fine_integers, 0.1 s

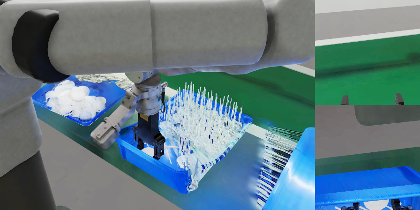R 261 -189 23, 0 0 -100, 12 99 0, 48. L 561 223 105, 94 -14 -32, -15 -99 -1, 70. Camera -206 -564 634, 63 47 -62, 60 -80 1
26055,-18892,2253,1813,31334,48,4754,56109,22309,10496,24782,-1880,17882,7000

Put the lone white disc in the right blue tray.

25998,-19030,4478,1842,31350,-1,4823,56110,22309,10496,24782,-1880,17882,7000
